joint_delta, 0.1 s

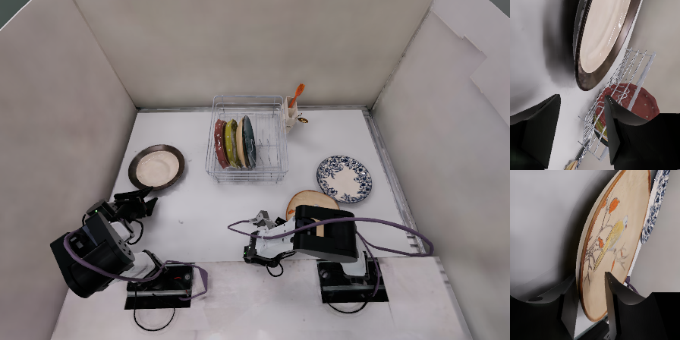R joints 80 117 53 -61 53 47, 148 -160 23, 72 -48 -50, 36 -37 86, 27. L joints 41 79 12 29 38 -69, 280 381 56, 87 -5 -49, 50 7 87, 47. Camera -105 8 852, 52 -2 -86, -3 -100 0

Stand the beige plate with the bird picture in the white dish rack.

R495491499515508498473
